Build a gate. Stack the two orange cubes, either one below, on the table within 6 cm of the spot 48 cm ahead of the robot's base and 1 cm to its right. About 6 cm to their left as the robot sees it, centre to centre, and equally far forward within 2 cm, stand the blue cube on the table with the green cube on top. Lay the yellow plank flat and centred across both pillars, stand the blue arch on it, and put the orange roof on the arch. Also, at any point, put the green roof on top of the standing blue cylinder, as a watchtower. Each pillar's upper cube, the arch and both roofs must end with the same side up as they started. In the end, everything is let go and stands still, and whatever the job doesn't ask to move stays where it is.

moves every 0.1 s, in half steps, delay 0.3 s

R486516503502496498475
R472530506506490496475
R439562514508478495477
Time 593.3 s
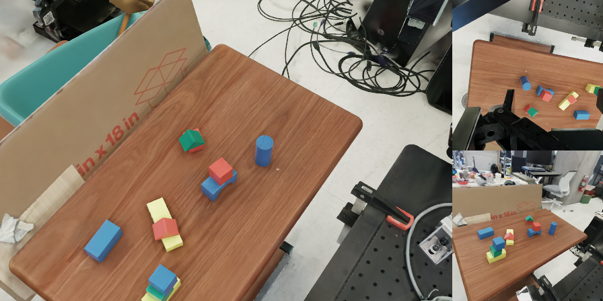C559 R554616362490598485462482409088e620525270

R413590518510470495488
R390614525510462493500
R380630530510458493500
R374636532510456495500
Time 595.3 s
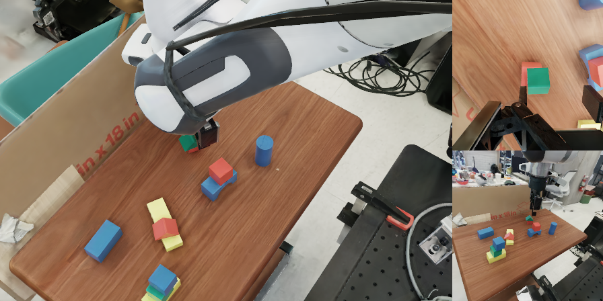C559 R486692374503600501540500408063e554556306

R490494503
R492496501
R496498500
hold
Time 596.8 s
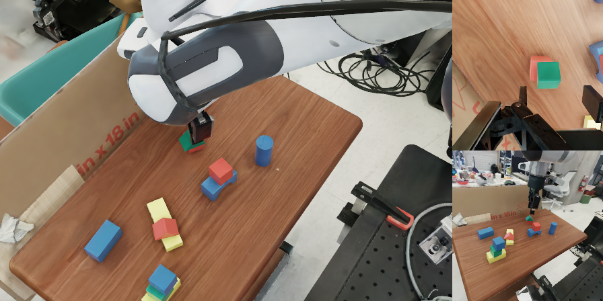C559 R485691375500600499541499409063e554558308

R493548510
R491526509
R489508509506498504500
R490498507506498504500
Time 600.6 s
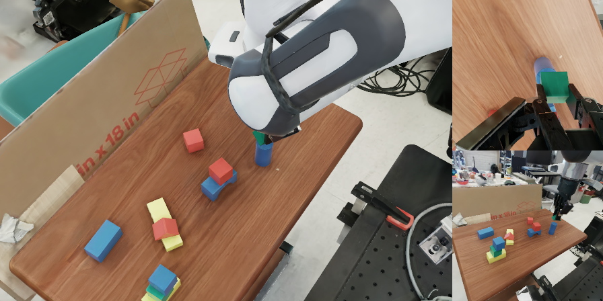C559 R517685369500600500541500409029e570541302

hold
R498504500
R498504500
R498504500
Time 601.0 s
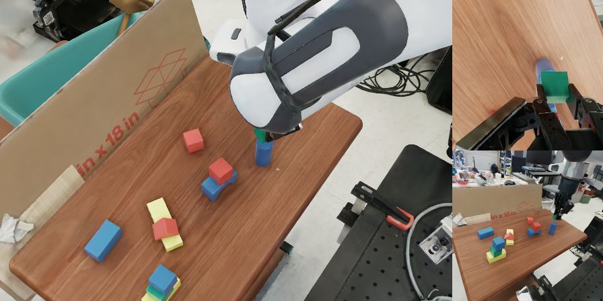C559 R517686370501600500541500409029e570541302

hold
hold
hold
hold
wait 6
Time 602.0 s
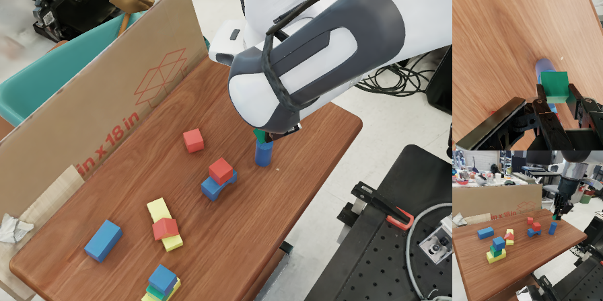C559 R517686370501600500541500409029e570541303

R500516498
R498534496
R498542498
R496546502
R494534506
R493520508
R491508507504502504490
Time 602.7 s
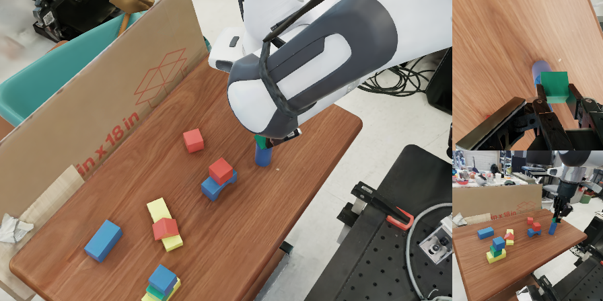C559 R518690368502600498542498409029e568543304

R491502507504502506490
R494502504
hold
hold
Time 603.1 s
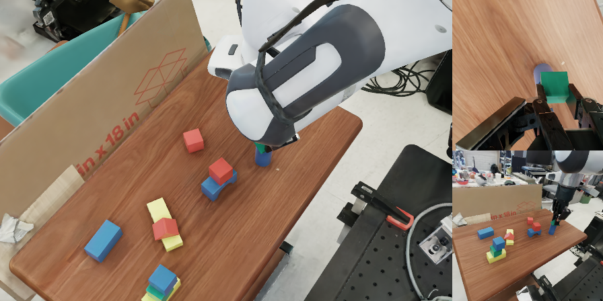C559 R517693369502600499542499409029e567545305

R502502496
R502500496500500500523
R504500496500500500523
R504500496500500500523
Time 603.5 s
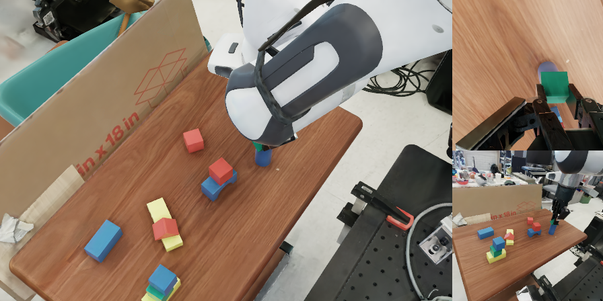C559 R516693370500600500541500409029e567545306

R502500496500500500515
R502498496500500500506
hold
hold
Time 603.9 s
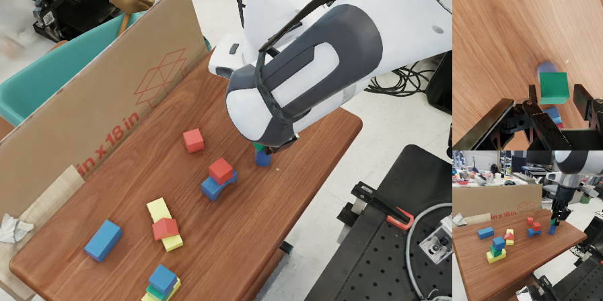C559 R517693370500600500541500409052e567545306

R500496500
R500496500
R500496500
R500496500
R500496500
R509466491498500498500
R515436481496500496500
R487416489496502496500
R456406499496504496500
R413450516498508494512
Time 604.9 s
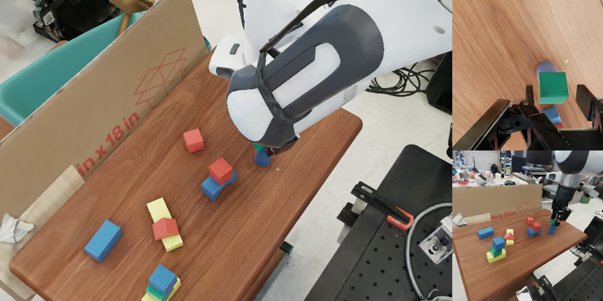C559 R516690369500600499541500409051e568543304

R382500530501512492512
R369560544501512492510
R364608553501512492500
R386624555501512492500
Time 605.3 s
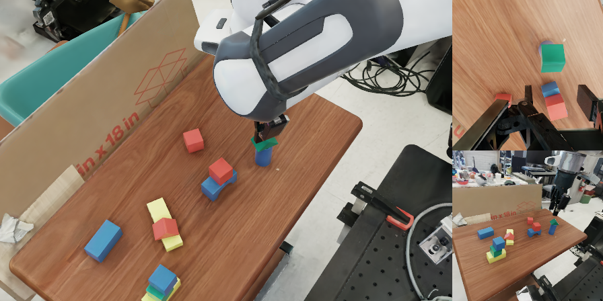C559 R504679370497600499538500408063e567544303

R406622552501510492500
R437588538500508494500
R460552527500506494500
R475524516500506496500
